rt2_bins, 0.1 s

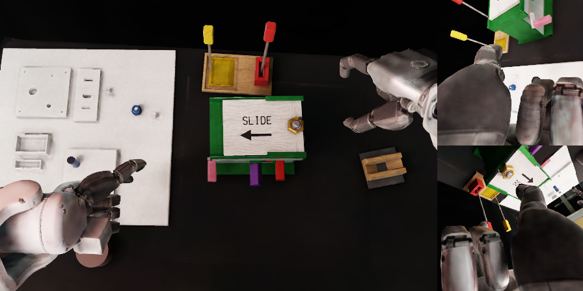R 490 -162 270, 0 29 -96, -100 1 0, 67, tips -51 -59 201, -49 -136 201, -20 -78 101, 0 -78 92, 18 -85 81. L 380 189 190, 32 -83 -45, -17 42 -89, 66, tips -58 62 198, -55 139 198, -20 76 99, 0 77 93, 18 84 83. Camera 248 51 965, 24 0 -97, 0 -100 0

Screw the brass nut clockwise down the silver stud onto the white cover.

1 128 128 128 128 128 128 65 128 128 128 128 128 128 128 128 128 128 128 128 128 128 128 128 128 128 128 128 128 68 128 128 128 128 128 128 128 128 128 128 128 128 128 128 128
